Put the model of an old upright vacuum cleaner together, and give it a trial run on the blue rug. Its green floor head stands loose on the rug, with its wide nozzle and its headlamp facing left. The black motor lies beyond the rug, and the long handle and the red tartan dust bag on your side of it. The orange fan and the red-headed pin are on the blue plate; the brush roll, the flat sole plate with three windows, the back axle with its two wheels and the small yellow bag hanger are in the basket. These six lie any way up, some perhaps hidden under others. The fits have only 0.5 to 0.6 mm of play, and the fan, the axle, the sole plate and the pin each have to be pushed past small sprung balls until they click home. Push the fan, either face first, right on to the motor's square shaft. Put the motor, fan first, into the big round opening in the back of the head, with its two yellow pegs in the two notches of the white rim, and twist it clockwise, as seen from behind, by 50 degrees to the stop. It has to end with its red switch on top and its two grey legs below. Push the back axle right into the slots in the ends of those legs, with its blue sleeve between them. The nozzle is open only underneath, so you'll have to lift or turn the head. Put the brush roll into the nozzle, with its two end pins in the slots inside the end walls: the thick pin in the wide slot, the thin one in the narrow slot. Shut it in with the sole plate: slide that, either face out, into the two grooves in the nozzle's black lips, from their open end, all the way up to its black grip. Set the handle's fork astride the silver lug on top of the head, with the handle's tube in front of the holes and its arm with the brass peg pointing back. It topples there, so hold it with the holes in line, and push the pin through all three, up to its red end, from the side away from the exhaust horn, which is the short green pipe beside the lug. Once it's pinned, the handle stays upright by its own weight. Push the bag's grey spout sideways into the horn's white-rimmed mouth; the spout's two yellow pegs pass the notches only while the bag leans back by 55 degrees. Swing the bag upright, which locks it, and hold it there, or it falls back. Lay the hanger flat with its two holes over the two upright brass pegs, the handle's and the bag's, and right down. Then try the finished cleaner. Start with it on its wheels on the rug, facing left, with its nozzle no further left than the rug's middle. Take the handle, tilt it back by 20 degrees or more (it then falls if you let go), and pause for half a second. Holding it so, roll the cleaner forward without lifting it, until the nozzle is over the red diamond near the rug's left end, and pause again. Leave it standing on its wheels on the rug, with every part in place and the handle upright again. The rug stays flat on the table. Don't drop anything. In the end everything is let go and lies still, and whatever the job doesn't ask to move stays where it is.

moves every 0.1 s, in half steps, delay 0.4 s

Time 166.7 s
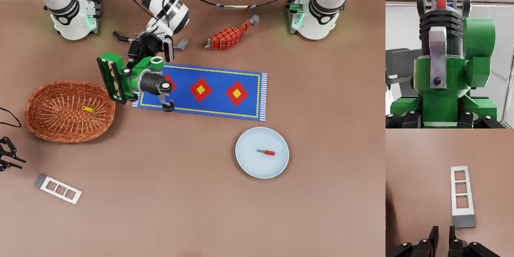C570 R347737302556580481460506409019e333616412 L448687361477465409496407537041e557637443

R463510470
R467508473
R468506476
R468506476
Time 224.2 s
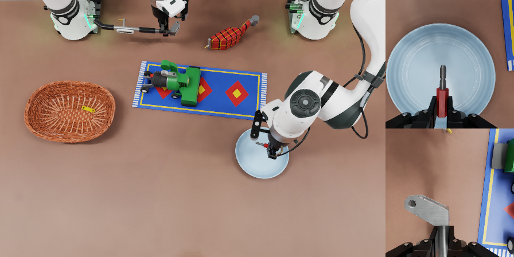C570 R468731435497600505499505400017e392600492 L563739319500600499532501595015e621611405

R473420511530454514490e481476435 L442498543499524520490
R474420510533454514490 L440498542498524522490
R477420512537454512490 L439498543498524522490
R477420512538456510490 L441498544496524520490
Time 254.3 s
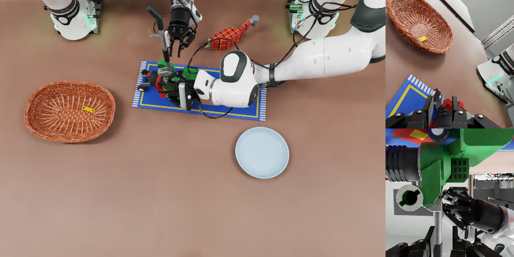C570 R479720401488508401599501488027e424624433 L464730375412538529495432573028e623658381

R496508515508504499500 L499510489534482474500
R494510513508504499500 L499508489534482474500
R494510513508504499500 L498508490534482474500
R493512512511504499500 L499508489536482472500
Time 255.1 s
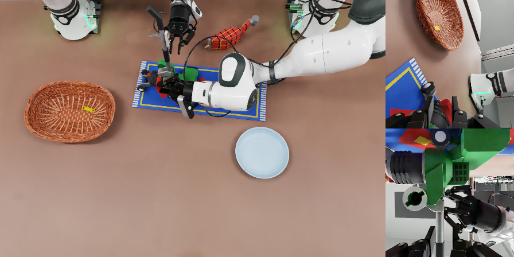C570 R479721404488511401599501488027e424624434 L464731375413538533477412540028e620653382

R491516505514504499500 L499506486534480474500
R489516504514504499500 L497504487534482474500
R487514503514504499500 L497504487536482472500
R487514500514502499500 L499502486536482472500
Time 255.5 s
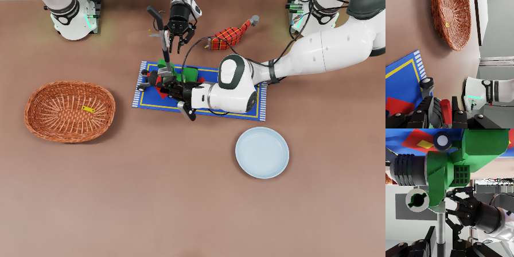C570 R479722405488513402599501488027e424624434 L465731375414538534468408521028e618651383

R487514500515502497500 L498502483534480474500
R486514501515502497500 L498500483534480474500
R484512500514502499500 L500500484534480474500
R484508500513502497500 L500500484534482474500
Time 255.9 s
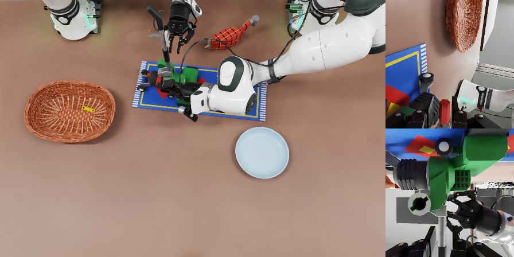C570 R478723406487516402599501487027e424624433 L465732375415538536460408501028e616649383

R484508500513502497500 L498500483534482474500
R486506501513502497500 L498500483534480474500
R486506501513500497500 L495498483533480472500
R486504501513500497500 L497498485533480472500
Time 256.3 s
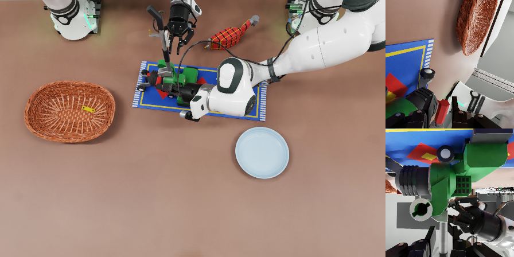C570 R478725406487520403599501487027e423624432 L465732375415538537453414481028e614647384

R484502500513500497500 L497498485533482472500
R484500500513500497500 L497496482534480474500
R484500500513500497500 L498496480534480474500
R486496499511500496500 L498494480523484478500
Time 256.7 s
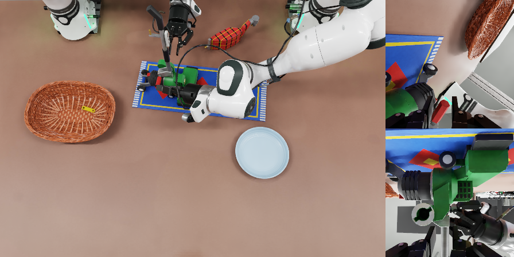C570 R477727407487524404599501487027e422624431 L465732375416538539448423462028e613645385

R487492500510500498500 L497494482512490482500
R488490498507500498500 L497494482504492485500
R490488500 L497494482502492488500
R490490500 L497494482500494490500
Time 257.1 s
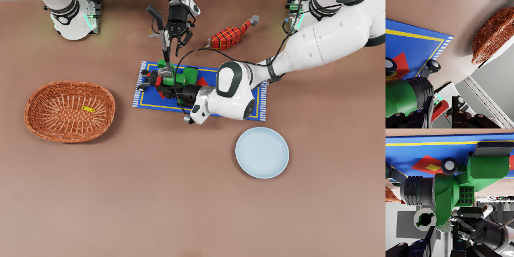C570 R476729407487527405599501487027e421623430 L465733375416538540445436446028e611644386

R490490500 L497496482499494489500
R491488498 L497494485498496490500
R495490496 L496492489498496493500
R497494497 L498492496
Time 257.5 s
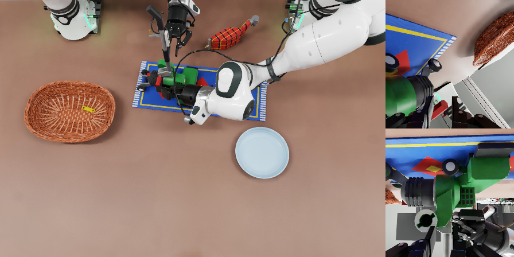C570 R476729407487529405599501487027e420622429 L465733375417538540445440443028e610642387

hold
L504506498
R503504503 L504510501
R504504501 L503508503
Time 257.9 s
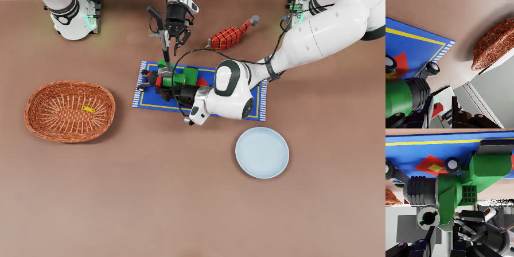C570 R475728407487531406599500487027e418620430 L464732373418542538443442441028e607640388

R504504501 L501504506
R504504501 L501504506
R504504501 L501502506
R504504501
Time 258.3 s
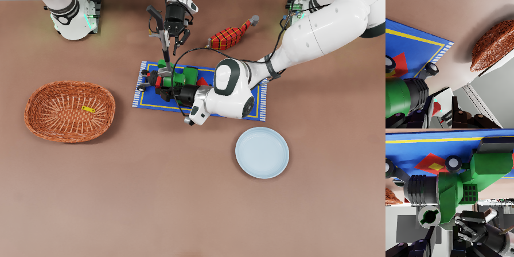C570 R474727407487531406599500487027e417619430 L464731372418543538443442441028e607638389

R504504501
R504504501
R504504501
R504504501 L500496497
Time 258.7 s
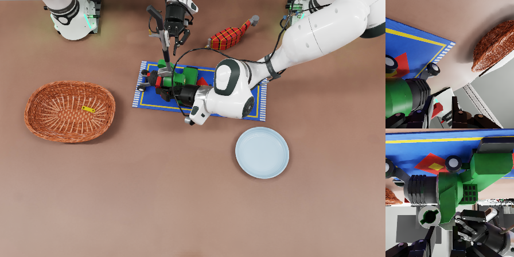C570 R474727407487531406599500487027e417619430 L465732373418543538443443441028e607638389

R504504501
R503504503
hold
hold
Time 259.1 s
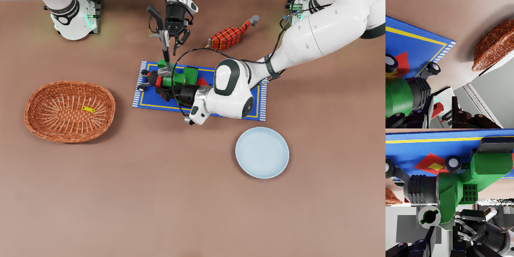C570 R475727407487531406599500487027e417619430 L464732373418542538443443441028e607639389

hold
R501496498
R500496497
R497498497500500500500 L500500500509496495500
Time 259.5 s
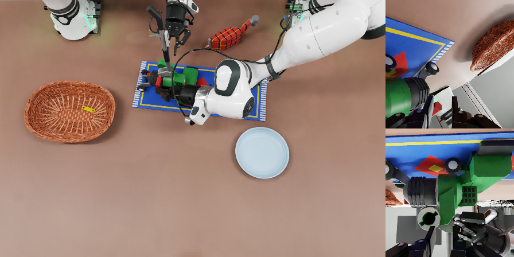C570 R475728407487531406599501487027e418620430 L464732373417542538444442441028e607639389

R496500499503500500500 L500500500520492491500
R496504499 L500500500530488486500
R493506499506500499500 L500500500537486483500
R492508501508500499500 L500500500541486482500
R490512500510500498500 L498500499541486482500
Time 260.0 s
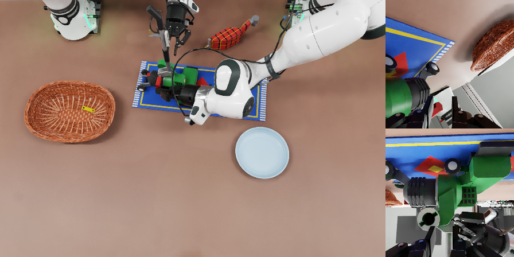C570 R475728407487531406599501487027e418620430 L464732373417542538444443440028e607639389

R487512500511502499500 L498496496539484480500
R484512500513502497500 L492494494539484480500
R484510500513502497500 L491492492539484480500
R483510502513500497500 L491490492539486478500
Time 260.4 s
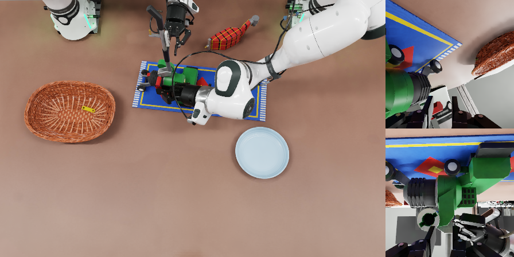C570 R475729407487532406599501487027e418620429 L465732373418541539445457429028e607639389

R482508500511500499500 L489488491539486478500
R479508501511500499500 L490486490536486478500
R479506501511500499500 L490484490536486478500
R479506501511500499500 L492484491536486478500
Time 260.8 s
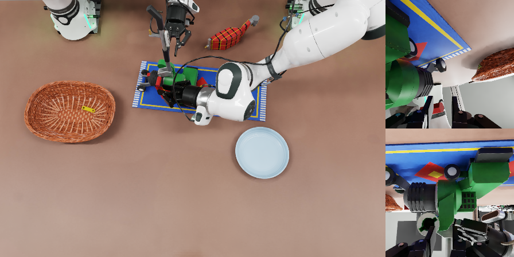C570 R475730407487536408599501486027e417620429 L466733374418540540448476418028e607640389

R480504499510498498500 L492484491536486478500
R480502499508498499500 L492484491536486478500
R480500499508498499500 L492484491537486476500
R481498498507498498500 L492482491537486476500
